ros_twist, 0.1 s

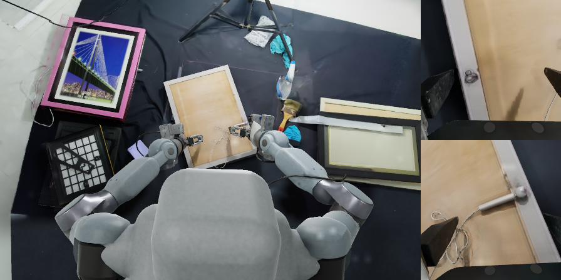R 506 -116 38, 45 35 -82, 5 -93 -36, 101. L 453 88 42, 44 -28 -85, 12 -92 37, 101. Camera 8 14 1490, 29 0 -96, 4 -100 1

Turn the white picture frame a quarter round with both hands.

right_twist: {linear: {x: -0.129, y: 0.063, z: -0.002}, angular: {x: -0.04, y: 0.11, z: -0.17}}
right_gripper: {position: 0.101}
left_twist: {linear: {x: 0.094, y: 0.079, z: -0.008}, angular: {x: 0.03, y: -0.10, z: -0.29}}
left_gripper: {position: 0.101}
